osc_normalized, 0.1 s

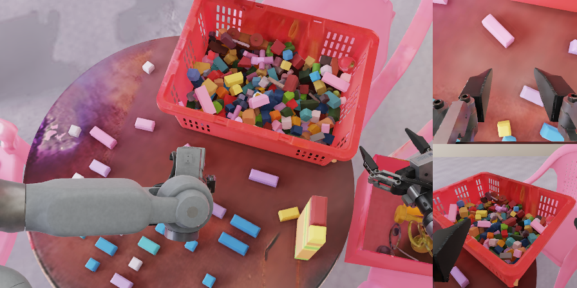R 419 -321 326, 93 28 -25, 29 -96 -1, 98. L 435 44 149, 46 -9 -88, -17 -98 0, 45. Camera 74 34 1223, 38 -4 -93, -9 -100 0

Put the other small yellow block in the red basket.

[0.000, 0.000, 0.000, 0.000, 0.000, 0.000, -1.00, -0.114, 0.037, -0.116, 0.007, 0.008, 0.051, 0.07]
